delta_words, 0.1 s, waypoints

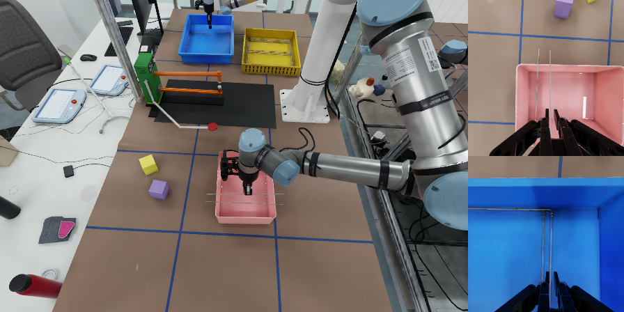R -167 948 1898, 0 100 0, 2 0 100, 14. L 65 851 441, 0 100 0, -1 0 100, 16. Camera 1007, 2 82 58, 100 -2 0

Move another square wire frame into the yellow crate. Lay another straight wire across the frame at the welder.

R right 1 down 11 away 1 tipaway 0 open 1 L down 13 close 1
